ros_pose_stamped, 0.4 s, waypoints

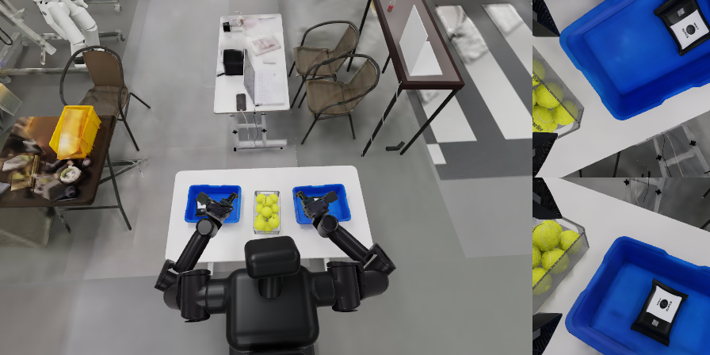R 467 -202 223, 44 15 -89, -79 -40 -46, 100. L 483 169 222, 43 -18 -88, 72 -52 46, 100. Camera -81 14 1602, 46 -2 -89, -6 -100 0
right_pose: {position: {x: 0.4669, y: -0.2020, z: 0.2234}, orientation: {x: -0.823, y: 0.516, z: -0.148, w: 0.187}}
right_gripper: {position: 0.0995}
left_pose: {position: {x: 0.4834, y: 0.1692, z: 0.2221}, orientation: {x: 0.858, y: 0.454, z: 0.153, w: 0.186}}
left_gripper: {position: 0.0996}

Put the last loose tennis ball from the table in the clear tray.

right_pose: {position: {x: 0.4669, y: -0.2020, z: 0.2234}, orientation: {x: -0.822, y: 0.517, z: -0.148, w: 0.187}}
right_gripper: {position: 0.0997}
left_pose: {position: {x: 0.4821, y: 0.1686, z: 0.2210}, orientation: {x: 0.858, y: 0.454, z: 0.152, w: 0.188}}
left_gripper: {position: 0.0998}
